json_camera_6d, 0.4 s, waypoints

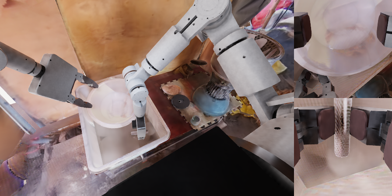R -45 225 831, -4 53 85, -10 -84 53, 22. L -304 -13 699, 22 28 93, 23 -94 23, 101. Base. Head -29 48. Camera 896, 0 -67 -75
{"right": {"position": [-0.045, 0.225, 0.831], "rotation": [-0.994, 0.063, -0.087, -0.100, -0.844, 0.527], "gripper": 0.022}, "left": {"position": [-0.304, -0.013, 0.699], "rotation": [-0.947, -0.164, 0.275, 0.231, -0.945, 0.232], "gripper": 0.101}, "base": [0.000, 0.000, 0.000], "head": [-0.505, 0.838]}

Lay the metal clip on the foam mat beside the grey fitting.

{"right": {"position": [-0.045, 0.234, 0.825], "rotation": [-0.993, 0.062, -0.098, -0.108, -0.811, 0.575], "gripper": 0.022}, "left": {"position": [-0.304, -0.013, 0.699], "rotation": [-0.949, -0.163, 0.268, 0.226, -0.948, 0.223], "gripper": 0.100}, "base": [0.000, 0.000, -0.001], "head": [-0.503, 0.840]}
